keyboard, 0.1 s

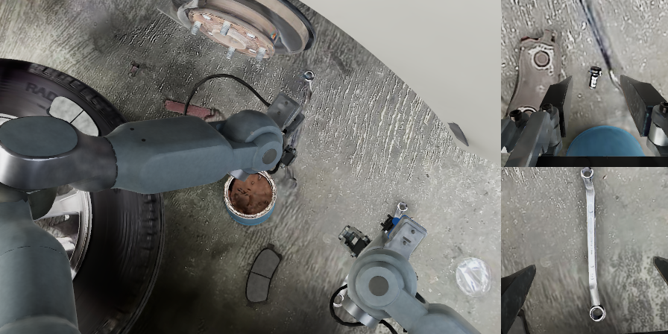R 224 1306 136, 14 96 24, 80 3 -60, 101. L 56 1381 344, 18 96 20, 79 -2 -61, 42. Camera 1434, 0 98 22, 100 0 0

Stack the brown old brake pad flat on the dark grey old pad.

R> x1 L> a8 r12 w2 i1 e3 l1 z21
